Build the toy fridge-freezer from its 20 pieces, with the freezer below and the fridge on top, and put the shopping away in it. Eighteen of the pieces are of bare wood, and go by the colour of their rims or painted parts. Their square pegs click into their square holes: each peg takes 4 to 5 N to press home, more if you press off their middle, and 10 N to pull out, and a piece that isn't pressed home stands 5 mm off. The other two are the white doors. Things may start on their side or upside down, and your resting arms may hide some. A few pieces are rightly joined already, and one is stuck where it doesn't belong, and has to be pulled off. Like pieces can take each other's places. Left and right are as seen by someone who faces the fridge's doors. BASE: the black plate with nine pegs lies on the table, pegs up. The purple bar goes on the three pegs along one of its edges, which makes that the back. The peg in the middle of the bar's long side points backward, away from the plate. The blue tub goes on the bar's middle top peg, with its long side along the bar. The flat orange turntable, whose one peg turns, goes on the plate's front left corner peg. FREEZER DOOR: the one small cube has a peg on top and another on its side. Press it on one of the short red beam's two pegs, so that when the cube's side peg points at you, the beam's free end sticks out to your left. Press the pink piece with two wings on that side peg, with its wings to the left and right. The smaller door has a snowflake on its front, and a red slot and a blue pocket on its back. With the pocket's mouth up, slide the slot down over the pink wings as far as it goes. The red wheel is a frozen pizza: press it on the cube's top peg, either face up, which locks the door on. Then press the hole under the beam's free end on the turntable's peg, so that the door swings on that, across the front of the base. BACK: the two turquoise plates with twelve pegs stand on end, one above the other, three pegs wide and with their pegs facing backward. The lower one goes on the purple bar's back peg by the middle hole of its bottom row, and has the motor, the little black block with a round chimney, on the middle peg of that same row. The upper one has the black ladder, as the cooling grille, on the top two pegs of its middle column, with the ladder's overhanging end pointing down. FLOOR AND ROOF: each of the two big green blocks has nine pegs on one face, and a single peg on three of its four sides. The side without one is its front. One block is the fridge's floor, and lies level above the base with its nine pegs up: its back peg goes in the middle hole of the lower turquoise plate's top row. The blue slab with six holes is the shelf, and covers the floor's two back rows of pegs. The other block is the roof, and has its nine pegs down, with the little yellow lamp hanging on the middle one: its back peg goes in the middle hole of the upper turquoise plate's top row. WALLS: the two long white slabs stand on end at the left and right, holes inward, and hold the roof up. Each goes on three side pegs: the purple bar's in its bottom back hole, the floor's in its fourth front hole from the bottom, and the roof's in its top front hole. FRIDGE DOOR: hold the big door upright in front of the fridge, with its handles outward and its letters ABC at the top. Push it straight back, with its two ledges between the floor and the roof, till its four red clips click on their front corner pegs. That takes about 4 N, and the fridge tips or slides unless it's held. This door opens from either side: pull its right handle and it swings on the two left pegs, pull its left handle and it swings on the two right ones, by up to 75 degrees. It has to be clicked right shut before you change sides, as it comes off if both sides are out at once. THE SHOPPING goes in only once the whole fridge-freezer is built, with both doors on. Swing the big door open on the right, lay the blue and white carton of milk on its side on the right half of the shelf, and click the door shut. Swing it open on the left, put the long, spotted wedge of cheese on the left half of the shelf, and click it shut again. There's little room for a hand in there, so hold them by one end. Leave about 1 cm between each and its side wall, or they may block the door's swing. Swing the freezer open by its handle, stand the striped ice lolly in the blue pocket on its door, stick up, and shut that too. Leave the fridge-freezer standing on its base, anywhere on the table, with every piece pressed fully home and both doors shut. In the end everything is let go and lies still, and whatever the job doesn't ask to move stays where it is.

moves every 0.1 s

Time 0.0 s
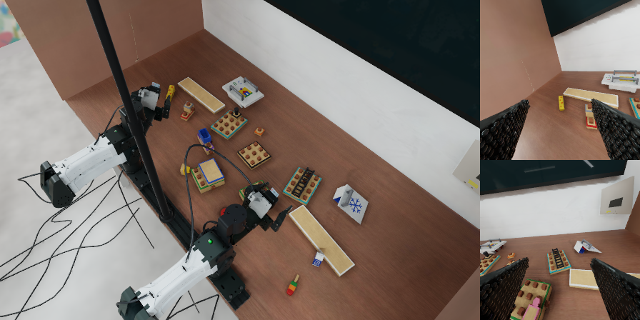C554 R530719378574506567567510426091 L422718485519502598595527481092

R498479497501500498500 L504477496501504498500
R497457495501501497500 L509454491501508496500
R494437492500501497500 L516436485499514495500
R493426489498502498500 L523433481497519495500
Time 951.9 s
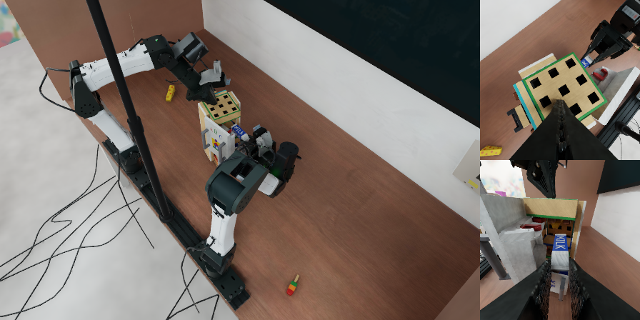C554 R503719433437505578577495563021 L479698452557582496493500400000

R499512510496503503490 L490529502498498512500
R499513510495503504490 L490530502499498512500
R500512510496503503490 L490530502499498512500
R500511511497503502490 L491529503499498512500
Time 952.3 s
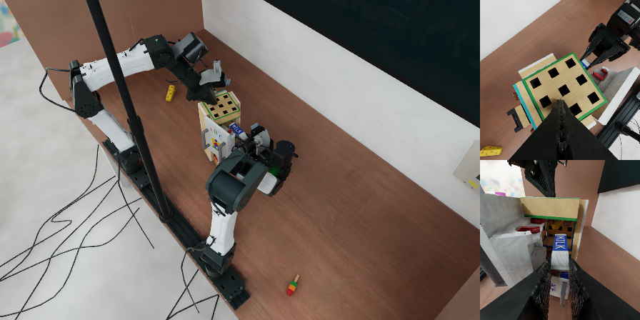C554 R501719435437505578577496563021 L479698452557582496493500400000

R500511511497503502490 L491529503499498512500
R501509512498503502490 L491529503499498512500
R501508513498503502490 L490529502499498512500
R501508513498503502490 L490529502499498512500
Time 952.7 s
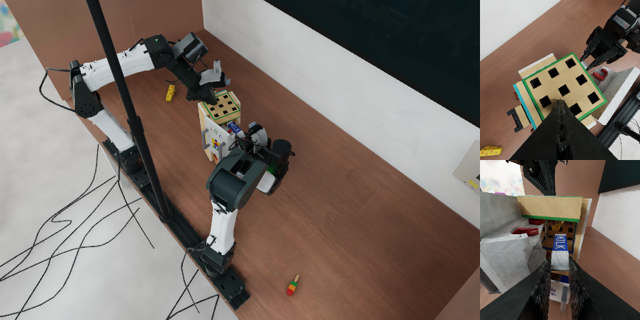C554 R499719437437504577577496563021 L479698452557582496493500400000

R502507514498503501490 L491529503499498512500
R502506514499504501490 L491529503499498512500
R503505515499504501490 L491529502499498512500
R502505514499503501490 L490529502499498512500
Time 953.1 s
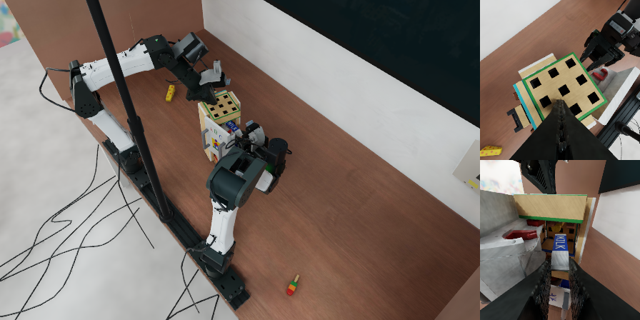C554 R498720439437504578577496563021 L479698452557582496493500400000

R501505513499503501490 L490529503499498512500
R501504512499503501490 L491529503499498512500
R503504511499503501490 L491529503498498512500
R505505510499504501490 L491529502499498512500
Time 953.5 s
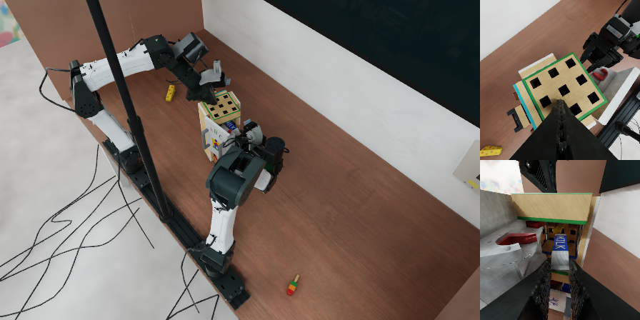C554 R496720440437504577577497563021 L479698452557582496493500400000

R506505509499503500490 L490529502499498512500
R506506508499503500490 L490529502499498512500
R506506508499503500490 L490529502499498512500
R506506508499503500490 L491529503499498512500
R506506507 L491530503498498512500
R506506507 L491530502498498512500
R506506507 L490529502499498512500
R506506507 L490528502499498512500
R506506507 L491529502499498512500
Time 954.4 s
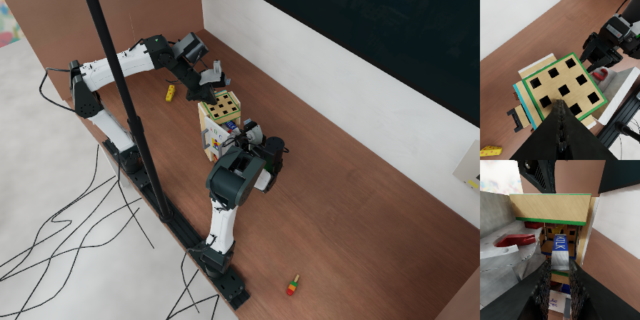C554 R496720440438504578578497562021 L479698452557582496493500400000

R506506507 L491529502499498512500
R505504507 L490529502499498512500
R504500506 L490529502499498512500
R503498504 L491529503499498512500
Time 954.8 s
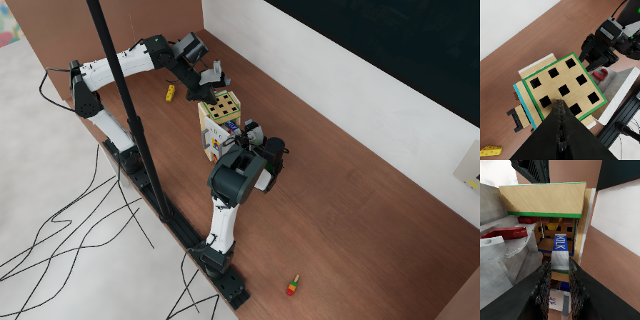C554 R497722441439505579579499561021 L479698452557582496493500400000

R502498503 L491529503499498512500
R502498503 L491529502499498512500
R502498503 L490529502499498512500
R501498503 L490529502499498512500
R501498503 L491529503499498512500
R502498503 L491529503498498512500
R502498503 L491529502498498512500
R501498503 L490530502499498512500
R501498503 L490530502499498512500
R501498503 L490529502499498512500
R501498503 L491529503499498512500
R502498503 L491529503499498512500
R501499502 L491529503499498512500
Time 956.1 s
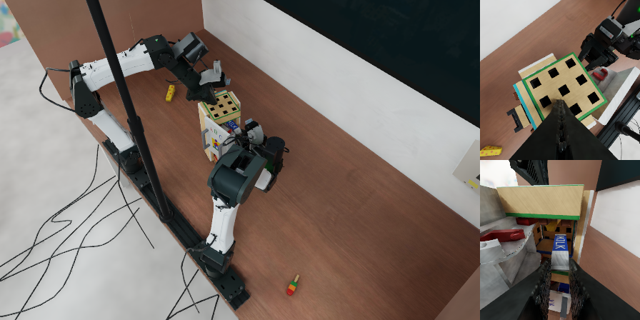C554 R497721442439504579579498561021 L479698452557582496493500400000

L490529502499498512500
L490529502499498512500
L491529503499498512500
R499500503 L491529503499498512500
R497501505 L491529502499498512500
R498501505 L490529502499498512500
R498501506 L490529502499498512500
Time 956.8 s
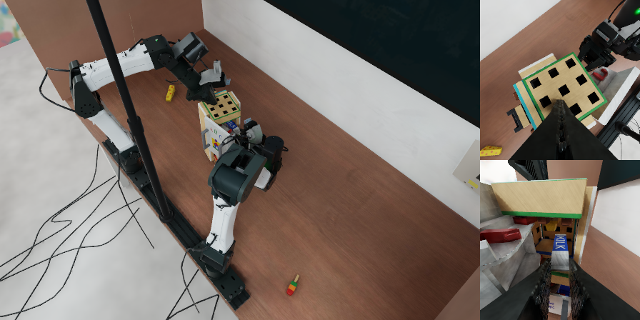C554 R496722443439505579579498561021 L479698452557582496493500400000

R498500507 L491529503499498512500
R498499505 L491529503499498512500
R497500506500501499490 L491529502499498512500
R497499507 L490529502499498512500
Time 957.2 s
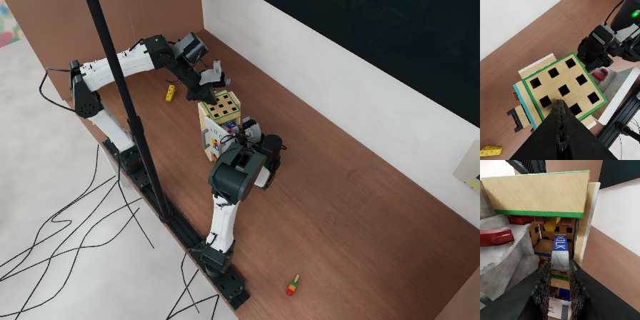C554 R495722445439505579579498561021 L479698452557582496493500400000

R498499506 L490529502499498512500
R499501505 L491529503499498512500
R498504506 L491529503499498512500
R498504505 L491529502499498512500
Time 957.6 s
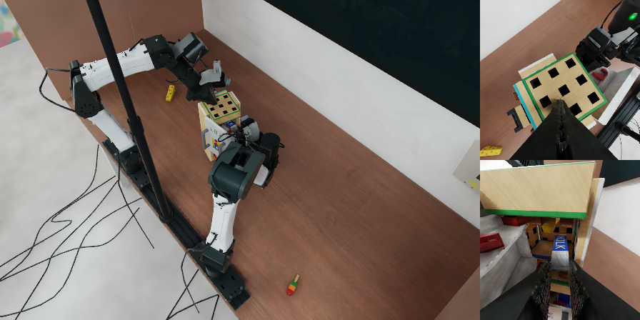C554 R494723446439506579579499561021 L479698452557582496493500400000

R497503506 L490529502499498512500
R498501506 L490529502499498512500
R498500505 L491529503499498512500
R498501505 L491529503499498512500
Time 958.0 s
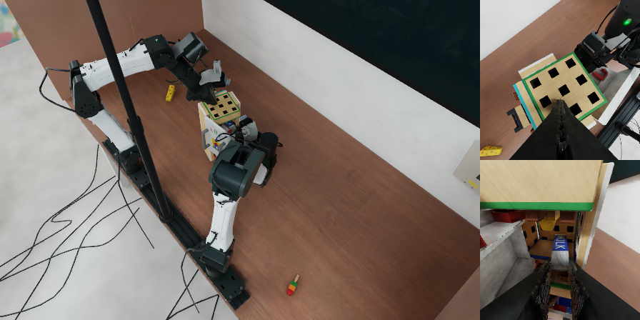C554 R493724448439506579579499561021 L479698452557582496493500400000

R498502506 L491529502498498512500
R498502505 L490529502499498512500
R499502503 L490530502499498512500
R499501503 L490530502498498512500
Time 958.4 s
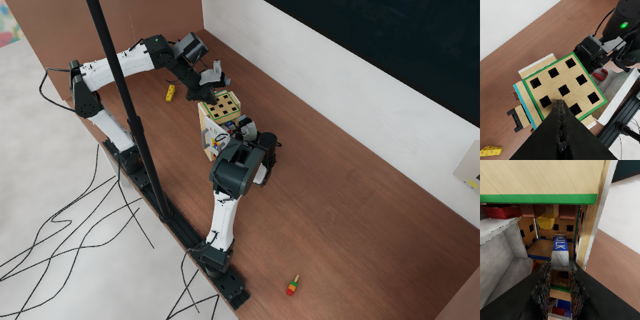C554 R492725449440506579580498561021 L479698452557582496493500400000

R500500500 L491529503499498512500
L491529503499498512500
L491529503499498512500
L490529502499498512500
R500500500 L490529502499498512500
L491529502499498512500
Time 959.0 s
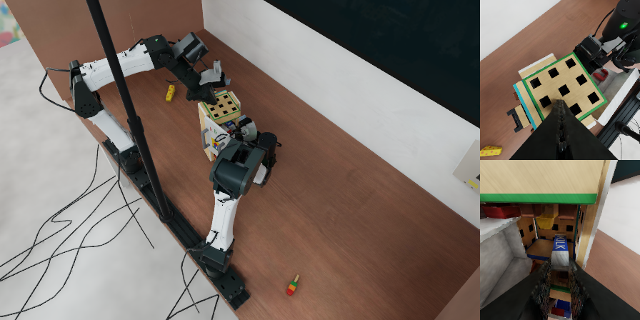C554 R492725449440506580580498560021 L479698452557582496493500400000

L491529503499498512500
L491529503499498512500
L490529502499498512500
L490529502499498512500
L491529502499498512500
L491529503499498512500
L491529503499498512500
L490529502499498512500
L490529502499498512500
L491529502499498512500
R501500499499500500514 L491529503499498512500
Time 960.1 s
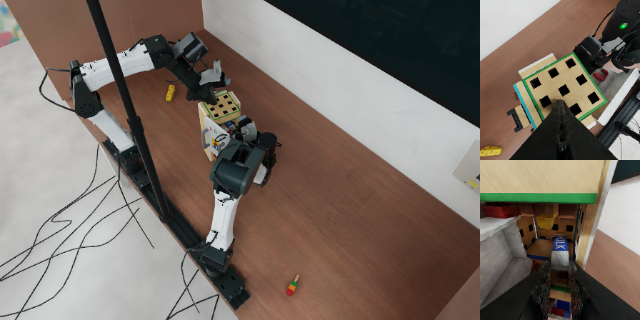C554 R492725449440506580580497560022 L479698452557582496493500400000

R501499498499500500509 L491529503499498512500
R501499498499500500507 L490529502499498512500
R501498498 L490529502498498512500
R501498498 L490529502499498512500
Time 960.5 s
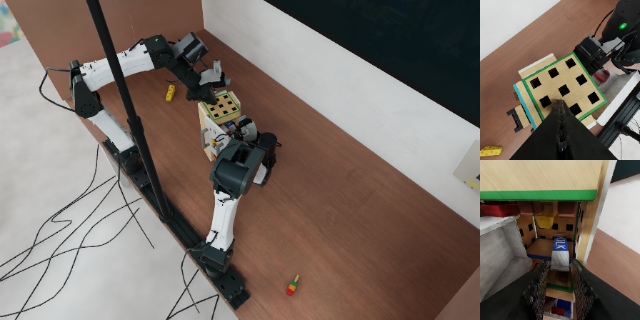C554 R493726449440506580580498560030 L479698452557582496493500400000

R501498498 L491530502499498512500
R501498498 L491530503498498512500
R501498498 L491529503499498512500
R501498498 L491529502499498512500
R500497498 L490529502499498512500
R500497498 L490529502499498512500
R500497499 L491529503499498512500
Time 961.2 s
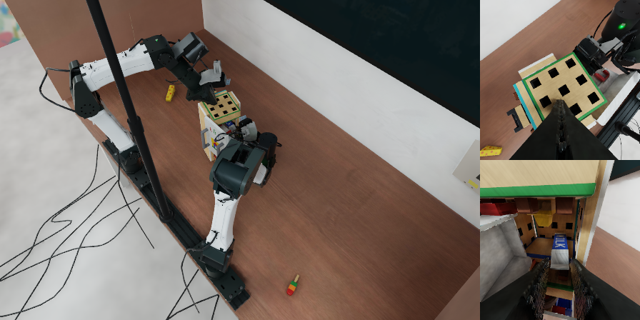C554 R493726449440507580580500560030 L479698452557582496493500400000

R499496499 L491529503499498512500
R499495499 L491529503499498512500
R500496499 L490529502499498512500
R500496499 L490529502499498512500
R500495499 L490529503499498512500
R500496499 L491529503499498512500
R499496499 L491529503499498512500
R499495499 L491529502499498512500
R499495499 L490529502499498512500
R500496499 L490529503499498512500
R500496499 L491529503499498512500
R500496499 L491529503499498512500
R500495499 L490529502499498512500
R499495499 L490529502499498512500
R499496499 L490529503499498512500
R504495491 L491529503499498512500
R509495482 L491529502499498512500
R514495475 L491529502499498512500
R515496471 L490529502499498512500
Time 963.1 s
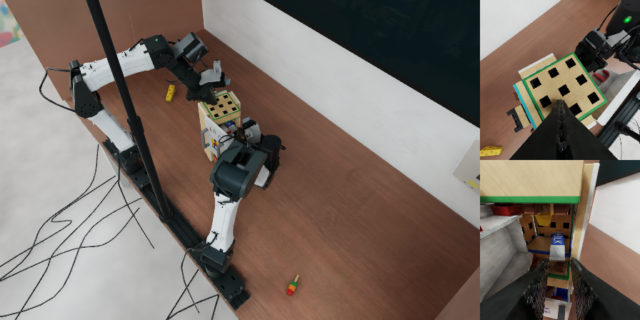C554 R497725446442507581581499559030 L479698452557582496493500400000

R513496470 L490529503499498512500
R511496470500497500500 L491529503499498512500
R518491473501497499500 L491530503498498512500
R525487475502497498500 L490530502498498512500
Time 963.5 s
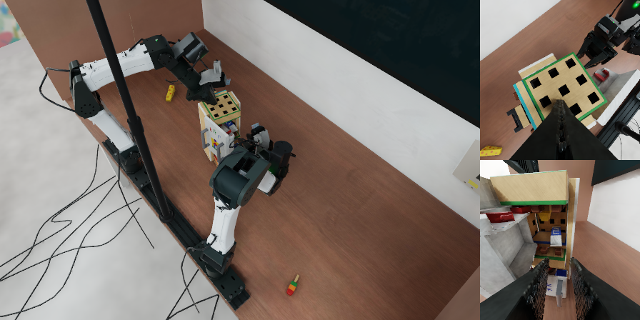C554 R504725438442508581582503558030 L479698452557582496493500400000

R518488482504497497500 L490529502499498512500
R519482487506497494500 L491528502499498512500
R521480488504498494500 L491529503499498512500
R526477487505500493500 L490529503499498512500
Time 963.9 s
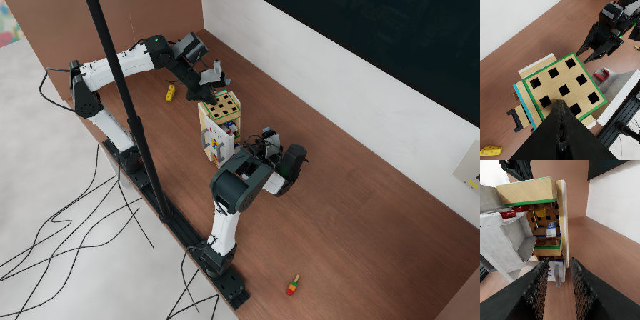C554 R511724433443511582582508556030 L479698452557582496493500400000

R525474488507500490500 L490529502499498512500
R520476488507499490500 L490529502499498512500
R519476488507500489500 L491530503498498512500
R516476486507500488500 L491529503499498512500
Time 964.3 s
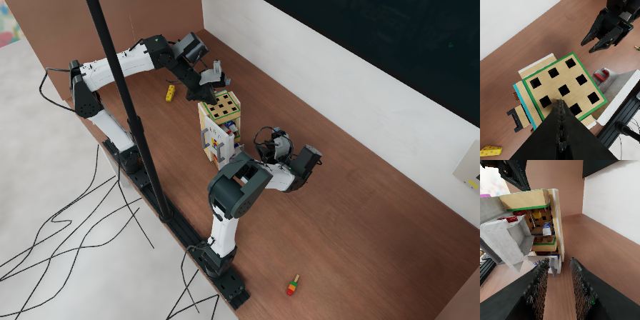C554 R518722430445515582584510554030 L479698452557582496493500400000

R514476485507501487500 L491529502499498512500
R509475481506502485500 L490529502499498512500
R504476477503503485500 L490529502499498512500
R491481476501503485500 L491529503499498512500
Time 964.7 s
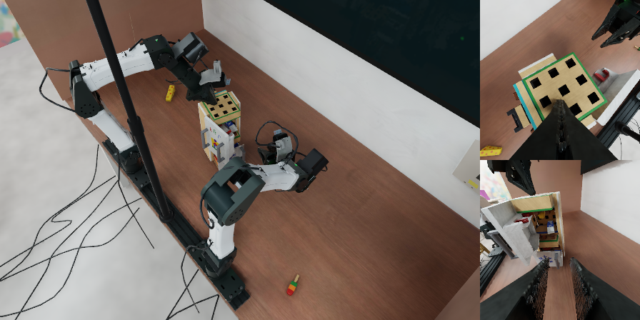C554 R519717422449521583586509551030 L479698452557582496493500400000

R481488477500502484500 L491529503499498512500
R471496476496502488500 L491529503499498512500
R475506480495502494500 L490529502499498512500
R473509483494502496494 L490529502499498512500
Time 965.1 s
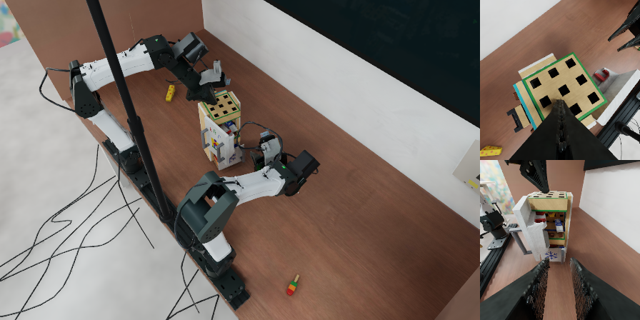C554 R512713415454529584588498548029 L479698452557582496493500400000

R466511484493501498494 L490529502499498512500
R459509482493501498500 L491529503499498512500
R460508485493502500500 L491529503499498512500
R465510490493503502500 L491529503499498512500
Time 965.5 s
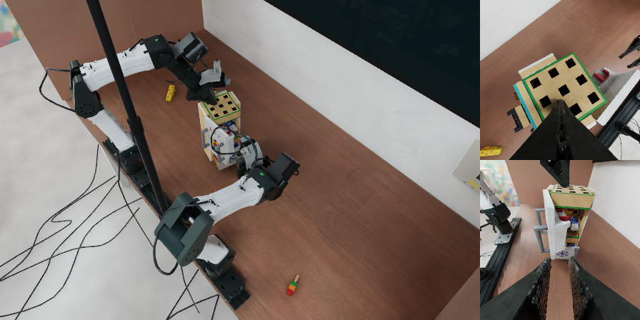C554 R499713409456535583587494549025 L479698452557582496493500400000

R472511494493503503500 L490529502499498512500
R478512495493503504500 L490530502498498512500
R483511496494503504500 L490529503499498512500
R489510497495503503500 L491529503499498512500
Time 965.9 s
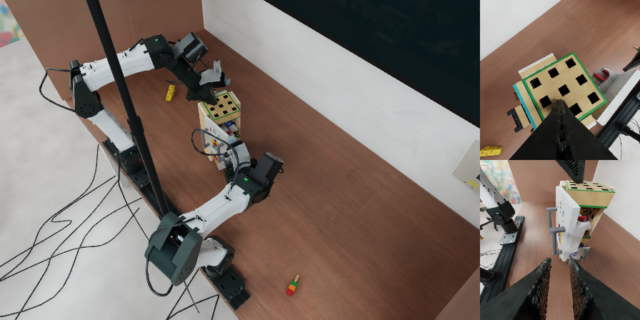C554 R491714408456538581587495549025 L479698452557582496493500400000

R492509501496503503500 L491529503499498512500
R493509504497502503500 L491529502499498512500
R493510505497502504500 L490529502499498512500
R493510504497502504500 L490529502499498512500
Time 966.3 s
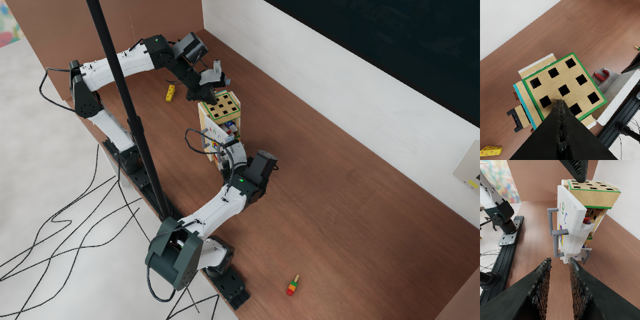C554 R489715410457539582588495548025 L479698452557582496493500400000

R493510504497502503500 L491529503499498512500
R493510504497502503500 L491529503499498512500
R495509503497502503500 L491529503499498512500
R497508501497502503500 L490530502499498512500
